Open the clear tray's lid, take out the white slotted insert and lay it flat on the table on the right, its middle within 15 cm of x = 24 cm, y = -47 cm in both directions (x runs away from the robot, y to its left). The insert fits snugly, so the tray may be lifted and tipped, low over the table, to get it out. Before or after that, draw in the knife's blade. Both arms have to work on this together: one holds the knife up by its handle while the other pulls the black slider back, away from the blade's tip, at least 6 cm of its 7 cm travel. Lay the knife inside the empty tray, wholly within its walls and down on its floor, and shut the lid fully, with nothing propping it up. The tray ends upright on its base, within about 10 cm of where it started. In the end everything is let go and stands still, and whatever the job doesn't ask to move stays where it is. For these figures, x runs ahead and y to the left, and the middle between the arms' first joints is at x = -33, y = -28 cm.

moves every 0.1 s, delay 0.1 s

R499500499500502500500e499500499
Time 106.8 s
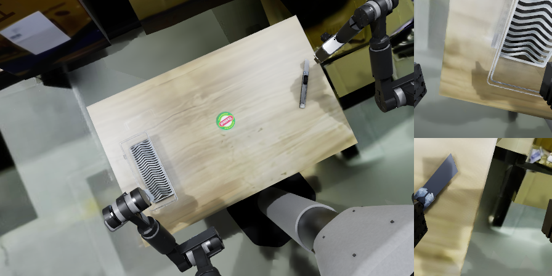C585 R613773353503600500578498562080e660752306 L442757214500600495576504564080e485746176

R496503496500507500500e495502495
R492503494500513500500e490503490
R488503490500518501500e485504486
R485503488500522502500e482504483
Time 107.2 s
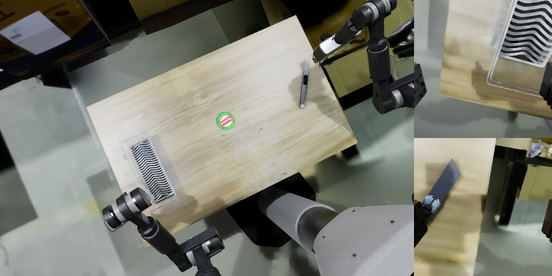C585 R610773352503600501589497546080e656753303 L442757214500600495576503564080e485746177

R485503487500524501500e480504482
R484503486499525501500e479503480
R484503486499525502500e480503480
R486503486499523502500e482502481
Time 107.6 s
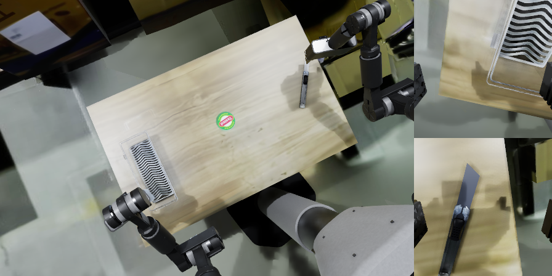C585 R605773348501600501599499513080e649754297 L442757214500600495576503564080e485746177

R488502487499520501500e484502483
R491502489499515500500e488501487
R494502492499508500500e493501491
R497502496e497501496
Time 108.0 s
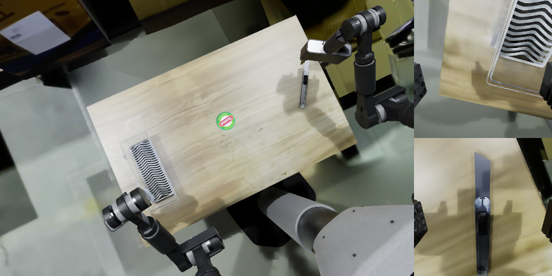C585 R601773344500600501599500486080e644754292 L442757214500600495576503564080e485746177

R499502498
R500502498
R500502498
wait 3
R500506498500500500491
R499511497500500500491
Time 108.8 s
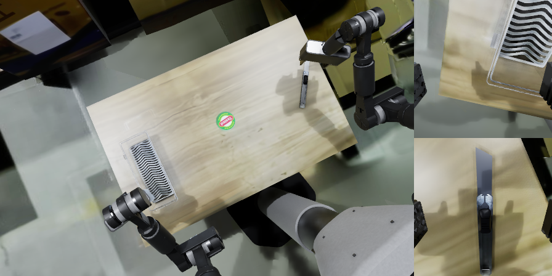C585 R601774344500600501599500485077e643754290 L442757214500600495576503564080e485746177

R499512496500499500487
R499512495500499500490
R499513495500500500487
R499513495499500500490e509504497
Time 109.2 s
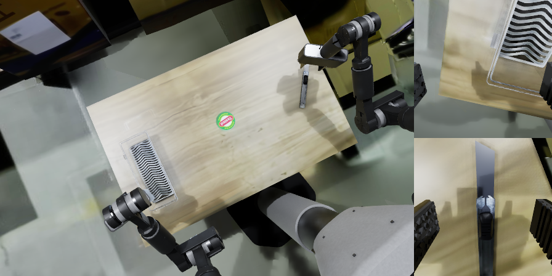C585 R600779343500600501599500485060e644756288 L442757214500600495576503564080e485746177

R499512495499500500487e510504499
R500513497500499499490
R500513497500499500492
R500513498500500500494
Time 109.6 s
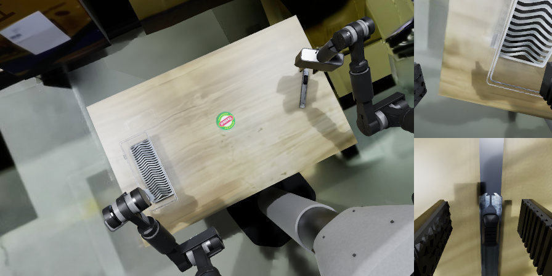C585 R599784341499600501599501486044e647758286 L442757214500600495576503564080e485746177

R501513498500500500495
R500511498
R501508499
R500506500e507501504
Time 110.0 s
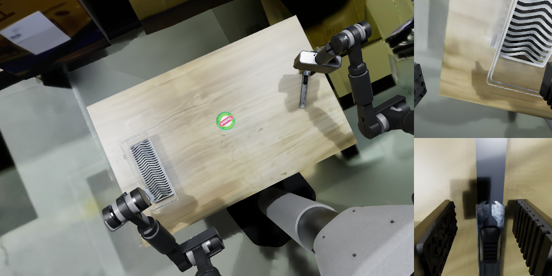C585 R600789341499600501599501486039e649759284 L442757214500600495576503564080e485746177

R500508500e508501504
R502505501
R501502500500500499461
R500500500500500500461
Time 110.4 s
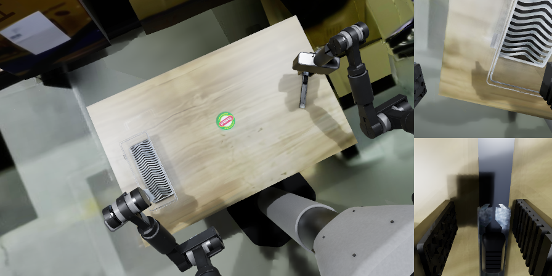C585 R599791340499600500599501486022e650759284 L442757214500600495576503564080e485746177

R500500500500500500478
R501500500500500500480
R500500500500500500480
R500500500500500500480
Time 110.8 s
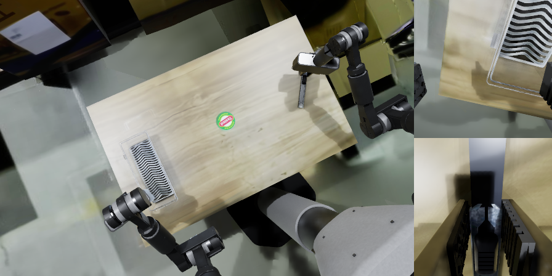C585 R599791340499600500599501486021e650759284 L442757214500600495576503564080e485746177

R499495501
R498490502
R497488504
R497488504
R497487504
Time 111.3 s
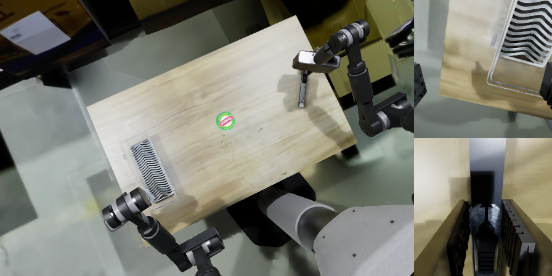C585 R598788341499600500599501486021e649758286 L442757214500600495576503564080e485746177

R497488504e500495513
R498492503e502497510
R500498502
hold
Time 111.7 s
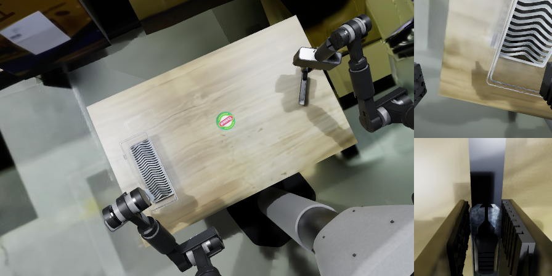C585 R597784342499600501599501486021e648757289 L442757214500600495576503564080e485746177

hold
R493499499499502500490e495498501
R474498495498505501490e482492501
R449495490497508502490e466485502
R429489483497509501490e453477502
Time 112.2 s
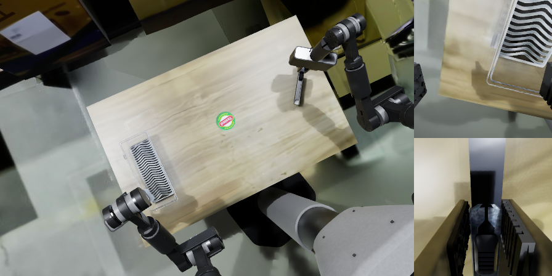C585 R591784341499600499598501479020e644754290 L442757214500600495576503564080e485746177

R416482476498510501490e445469501
R413477471499510501490e444464499
R421474469501508500490e448462497
R430473469503507499490e454463496
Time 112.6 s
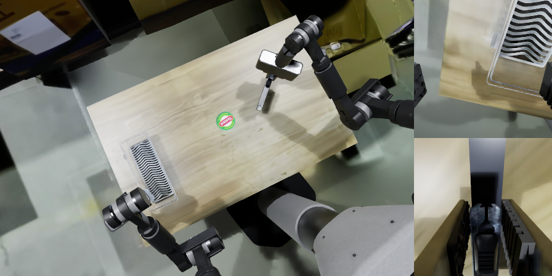C585 R554777330499600497592500461020e622741290 L442757214500600495576503564080e485746177

R447477474503505499490e465468495
R468484483502502499490e478480496
R487492493e491491498
R497498499
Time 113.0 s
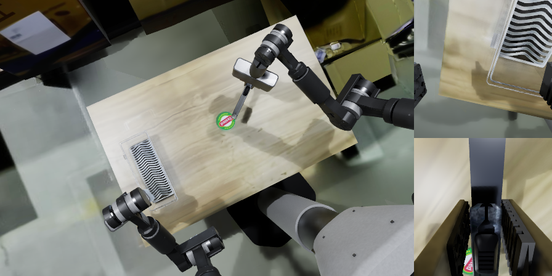C585 R540770323500600500590500457020e611732289 L442757214500600495576503564080e485746177

hold
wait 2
L500501504501501500500e500500500
L501502516503505502500e501500502
L502504533505509504500e502500503
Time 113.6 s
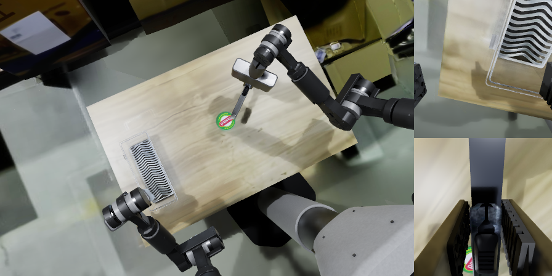C585 R540770323500600500590500457020e611731289 L442758216499600496577503563080e485746177

L507507549507513504500e503499505
L513508561510517505500e505499507
L521508573512520505500e506499507
L534508581513522505500e507499509
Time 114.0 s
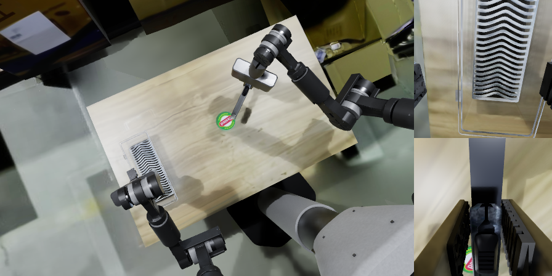C585 R540770323500600500590500457020e611731289 L445760239493599511589502546080e486746179

L545507584514523504500e508499509
L558506584515524503500e508499509
L570505582516525502500e509499509
L578504575516524500500e510499509
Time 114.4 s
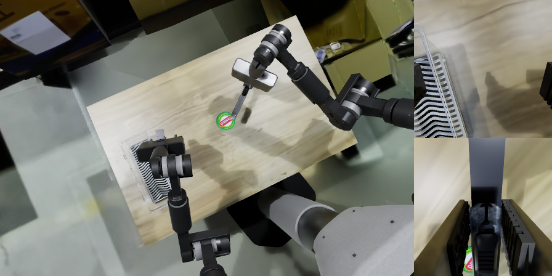C585 R540770323500600500590500457020e611731289 L466762276495593536599501512080e489745183

L584502567516523499500e510499510
L588501556515522498500e510499509
L587500546513519497500e510499509
L582500535512517497500e509498508
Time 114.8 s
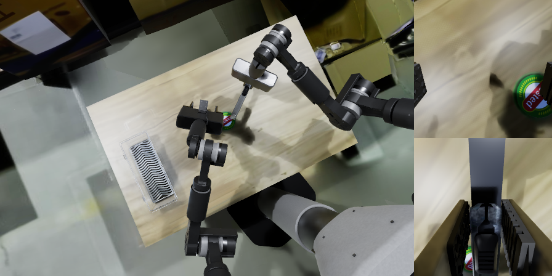C585 R540770323500600500590500457020e611731289 L502762303513582556598500479080e493745186

L573499526511515497500e508499506
L559499517508512498500e507499505
L542499510505508498500e505499505
L525500505503504498500e503499502
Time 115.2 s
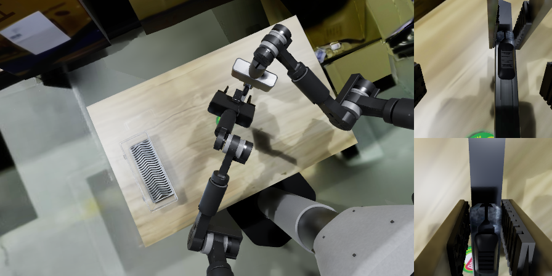C585 R540770323500600500590500457020e611731289 L530761313528572564591500460080e496744189

L509501501e501500501
hold
hold
hold
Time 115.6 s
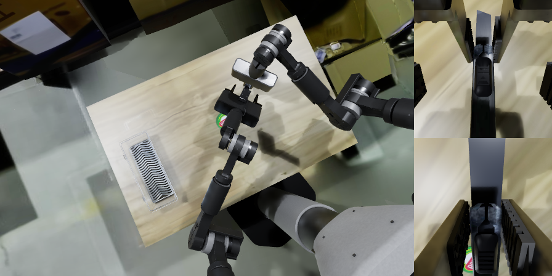C585 R540770323500600500590500457020e611731289 L535762314530570564590500457080e497744189

hold
L500502501500500501472
L500503502500500501472
L501503502500501500488
L501503502e491495502
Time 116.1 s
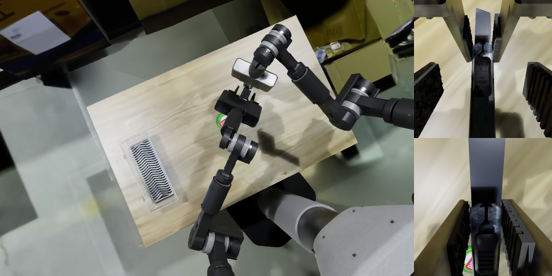C585 R540770323500600500590500457020e611731289 L535763315530571564590500457056e497744190

L500503502e490495502
L498503501499500501477
L499502501499500500477
L500501502500500500491
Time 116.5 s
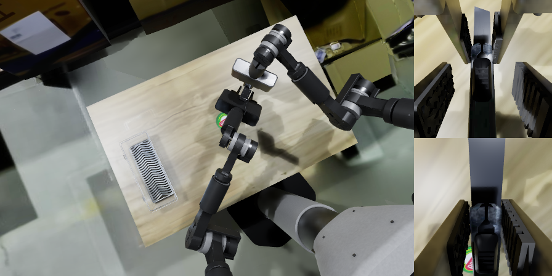C585 R540770323500600500590500457020e611731289 L536764315531571564590500456038e495743190

L500502501
L501502501
L500502501
L500502501
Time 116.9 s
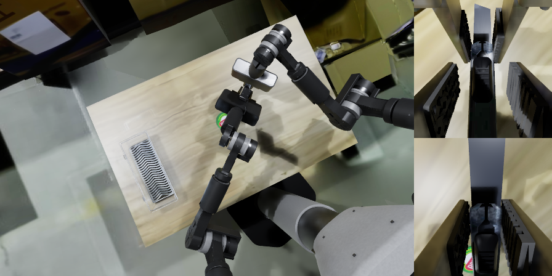C585 R540770323500600500590500457020e611731289 L536765316531571563590500456033e495743190

hold
L500502500
L500502500
L500503500
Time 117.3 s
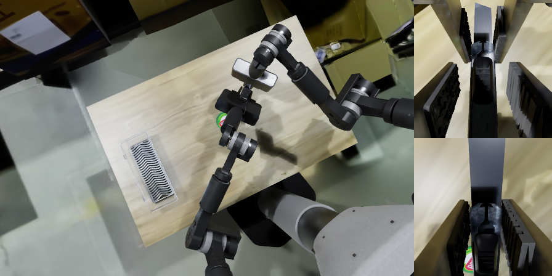C585 R540770323500600500590500457021e611731289 L536765316531571563590500456033e495743190

L500503500
Le496499500
L500501500500500500468e495498500
L499501500500500500468
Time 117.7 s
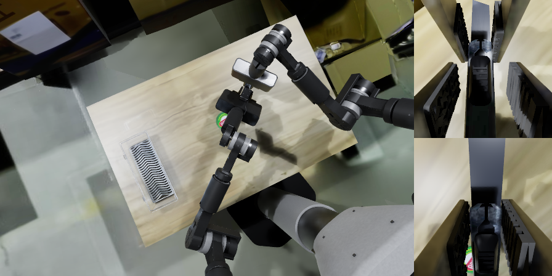C585 R540770323500600500590500457021e611731289 L536766316531571564590500456025e495743190

L499500500500500500485
L500500500500500500487
L500500500500500500487
L500500500500500500487
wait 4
L499500498
L498500495
L496500492
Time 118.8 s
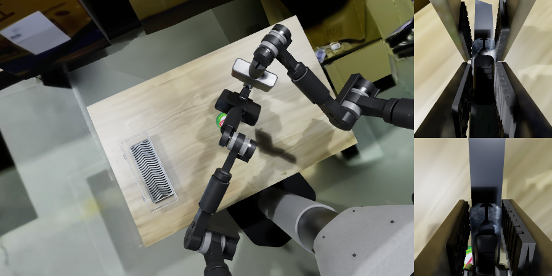C585 R540770323500600500590500457021e611731289 L535766316531571564590500456015e494743189

L495500490
L495501489
L494501489
L494500489
